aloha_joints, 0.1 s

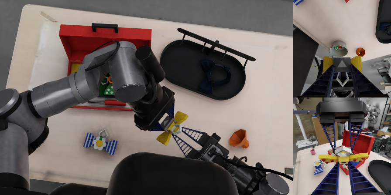R joints 14 -42 32 -100 -149 37 133, 240 -60 213, 50 86 -8, 87 -50 0, 22. L joints -49 29 -44 -103 72 90 -36, 259 -27 232, -22 -35 -91, 86 -51 -1, 40. Camera 137 10 1222, 18 2 -98, 14 -99 0
[-0.855, 0.513, -0.771, -1.792, 1.253, 1.566, -0.629, 0.38, 0.244, -0.731, 0.559, -1.744, -2.600, 0.649, 2.323, 0.21]

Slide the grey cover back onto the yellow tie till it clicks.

[-0.859, 0.510, -0.768, -1.799, 1.258, 1.569, -0.635, 0.34, 0.245, -0.732, 0.559, -1.744, -2.598, 0.645, 2.322, 0.00]
